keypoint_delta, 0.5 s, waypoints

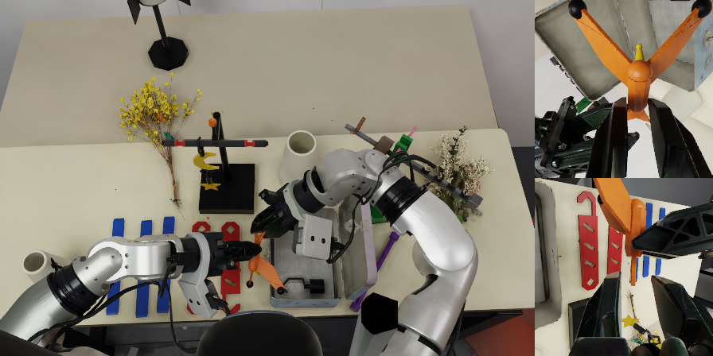R -13 674 254, -63 75 -21, -76 -65 -7, 21. L -29 683 228, 78 58 25, -63 71 32, 13. Camera 864, 0 89 46, 100 1 0

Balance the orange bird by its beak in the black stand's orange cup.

R496505499498498499504504500 L500500500504495498496505502
